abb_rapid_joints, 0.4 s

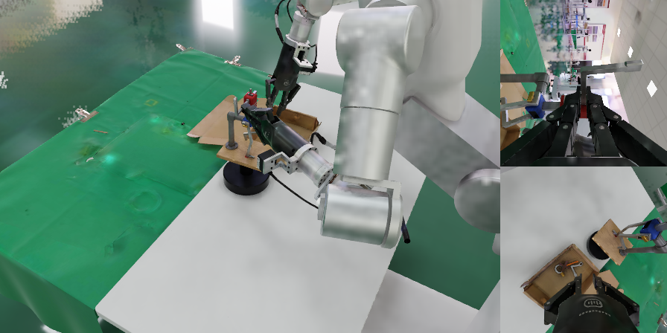R joints 67 51 -160 96 70 -64 -7, 372 -168 167, 14 26 -96, 66 70 29, 30. L joints -1 -39 154 -94 120 58 43, 347 47 318, 91 -41 2, -2 1 100, 7. Camera -159 901 1033, 37 -63 -68, -86 -50 0
T_ROB_R: MoveAbsJ [66.7,50.9,-159.7,96.1,70.0,-64.0,-7.5], vmax, fine, tool0;
T_ROB_R: g_MoveTo 30.0;
T_ROB_L: MoveAbsJ [-1.3,-39.1,154.2,-94.3,120.0,57.6,43.3], vmax, fine, tool0;
T_ROB_L: g_MoveTo 6.7;

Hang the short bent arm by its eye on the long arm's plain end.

T_ROB_R: MoveAbsJ [61.7,45.0,-163.6,100.7,48.0,-67.1,-3.2], vmax, fine, tool0;
T_ROB_R: g_MoveTo 28.5;
T_ROB_L: g_MoveTo 0.0;
